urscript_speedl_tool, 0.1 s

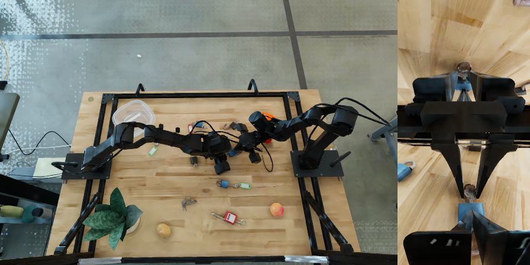R 158 1012 378, -74 63 -24, -31 -1 95, 0. L 109 1025 363, 55 82 17, -29 -1 96, 19. Camera 1037, -1 91 42, 100 1 0

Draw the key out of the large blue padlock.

speedl(in_tool([0.000, 0.000, 0.000, 0.00, 0.00, 0.00]), a=5) # right
rq_move(255) # right
speedl(in_tool([0.033, 0.003, -0.024, 0.00, 0.00, 0.00]), a=5) # left
rq_move(227) # left
